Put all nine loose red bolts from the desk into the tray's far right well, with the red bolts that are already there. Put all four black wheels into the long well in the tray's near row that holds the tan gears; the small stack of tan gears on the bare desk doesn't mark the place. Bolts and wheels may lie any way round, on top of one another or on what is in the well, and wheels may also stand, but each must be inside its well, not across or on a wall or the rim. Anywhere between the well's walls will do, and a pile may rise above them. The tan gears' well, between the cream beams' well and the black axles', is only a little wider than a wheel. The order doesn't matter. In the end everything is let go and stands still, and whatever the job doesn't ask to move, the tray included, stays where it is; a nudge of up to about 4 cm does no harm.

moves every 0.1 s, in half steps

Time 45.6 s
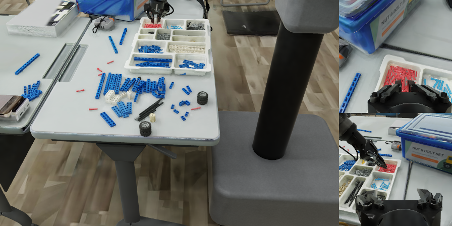C539 R524612568423562485482501598088e673555560 L484636552490583555598499520012e504526432

hold
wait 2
L494486488498508502500
L490472478494516502500
L470468458490520504500
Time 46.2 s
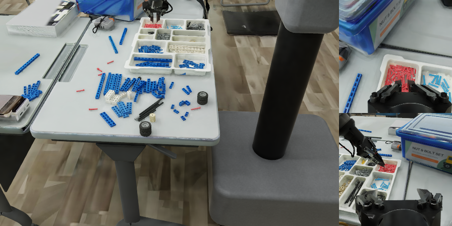C539 R524612568423562485482501598088e673555560 L483633549495584554599499511012e504521431

L462474448490524506500
L452484436488524508500
L454488436488524506500e502476482
L454492436488526506500e502488482
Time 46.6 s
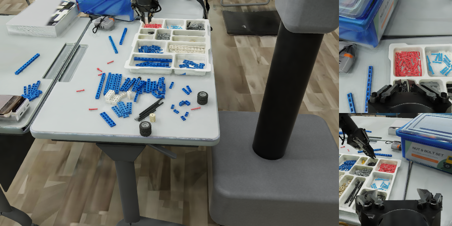C539 R524612568423562485482501598088e673555560 L477630538501588547600503494012e504514429

L454494438490524506500
L456496440490524506500
L456498436488524506500
L454500436488524506500e500504492
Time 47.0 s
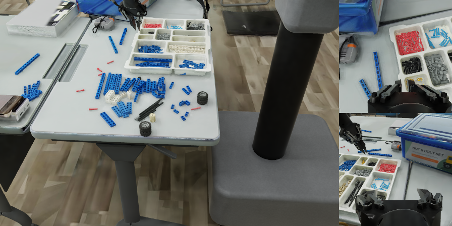C539 R524612568423562485482501598088e673555560 L470630524506591540597504475012e505511428

L456500438488526506500e498514490
L458502442490524504500
L460504442490524504500
L460506438488524504500
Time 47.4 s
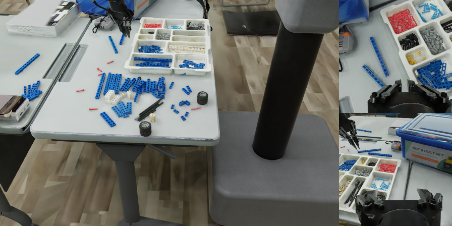C539 R524612568423562485482501598088e673555560 L462630512510595531590505456012e504513428

L458506438488526504500e498522500
L458508440490526506500e498530498
L462510448492522504500
L476506466494512502500
